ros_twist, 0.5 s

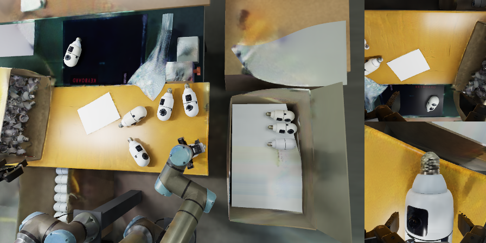R 408 -285 33, -3 8 -100, -93 -36 0, 88. L 377 307 409, 46 0 -89, -1 100 0, 88. Camera 487 -483 1192, 6 19 -98, 2 -98 -19

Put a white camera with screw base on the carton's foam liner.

right_twist: {linear: {x: -0.001, y: 0.000, z: 0.000}, angular: {x: 0.00, y: 0.00, z: 0.00}}
right_gripper: {position: 0.048}
left_twist: {linear: {x: 0.000, y: 0.000, z: 0.000}, angular: {x: 0.00, y: 0.00, z: 0.00}}
left_gripper: {position: 0.088}
